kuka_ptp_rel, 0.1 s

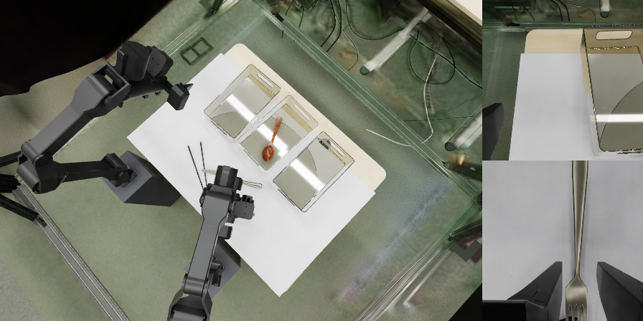R joints 33 79 55 -66 8 90, 194 -132 90, 7 -12 -99, -84 -54 0, 21. L joints 0 71 74 -45 1 0, 355 229 278, 75 -1 -66, 0 -100 0, 86. Camera 207 -166 983, 14 13 -98, 70 -71 0

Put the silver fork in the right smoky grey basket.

R: PTP_REL {A1 -0.13, A2 0.18, A3 0.19, A4 0.00, A5 -0.03, A6 -0.32}
R: GRIP(23.2)
